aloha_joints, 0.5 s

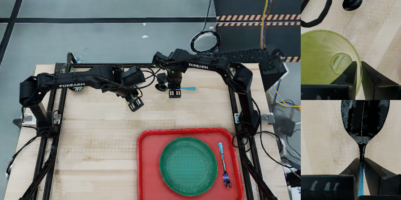R joints -31 120 93 -65 0 -31, 204 -125 66, 0 -1 -100, 100 0 0, 6. L joints 12 102 91 -56 -11 -15, 116 57 180, 26 -33 -91, -86 -50 -7, 4. Camera -327 -13 1060, 42 0 -91, 0 -100 0
[0.213, 1.778, 1.582, -0.972, -0.194, -0.256, 0.05, -0.543, 2.102, 1.624, -1.126, 0.008, -0.548, 0.07]

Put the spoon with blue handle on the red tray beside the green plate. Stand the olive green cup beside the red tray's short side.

[0.331, 1.314, 1.119, -0.958, -0.145, -0.146, 0.00, -0.164, 1.890, 1.384, -1.095, -0.002, -0.746, 0.00]
